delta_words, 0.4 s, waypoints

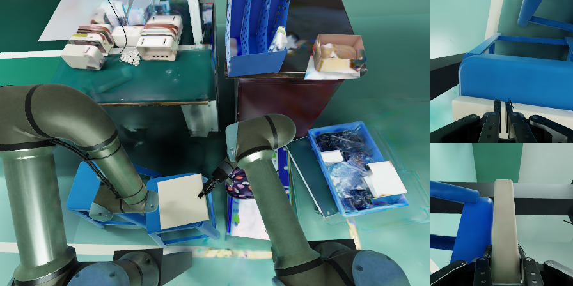R -140 1061 209, -66 -1 -75, 1 -100 1, 32. L -378 996 161, 20 95 -22, -18 26 95, 8. Camera 753, -6 90 43, 100 6 0

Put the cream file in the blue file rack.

R right 10 up 40 tipaway 0 close 31 L left 60 up 90 tipaway 0 open 1
